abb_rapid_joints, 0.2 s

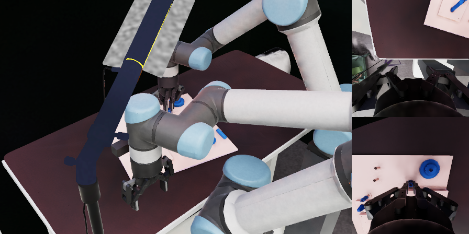R joints -163 -60 102 -133 -90 32, 537 55 38, 0 0 -100, -26 -97 0, 14. L joints -161 -129 146 -106 -91 19, 149 442 151, -1 -1 -100, 0 -100 1, 85. Camera -401 825 925, 60 -52 -61, -66 -76 -1
T_ROB_R: MoveAbsJ [-163.1,-59.6,102.5,-132.7,-90.1,31.9], vmax, fine, tool0;
T_ROB_R: g_MoveTo 13.9;
T_ROB_L: MoveAbsJ [-161.0,-129.3,146.0,-105.9,-90.5,18.9], vmax, fine, tool0;
T_ROB_L: g_MoveTo 84.9;

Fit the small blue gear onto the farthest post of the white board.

T_ROB_R: MoveAbsJ [-162.7,-60.4,100.6,-130.0,-90.0,31.6], vmax, fine, tool0;
T_ROB_R: g_MoveTo 0.0;
